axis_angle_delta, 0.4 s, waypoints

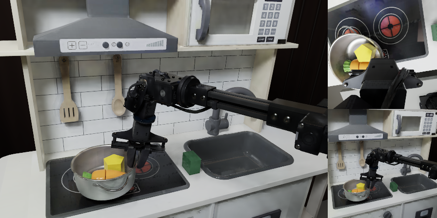R 310 143 69, 16 10 -98, -30 -94 -15, 6. Camera -101 287 351, 83 -40 -38, -42 -91 4

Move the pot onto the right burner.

position: 0.7 -1.1 0.1; rotation: 0.15 -0.92 0.35 1.0; gripper: 0.0
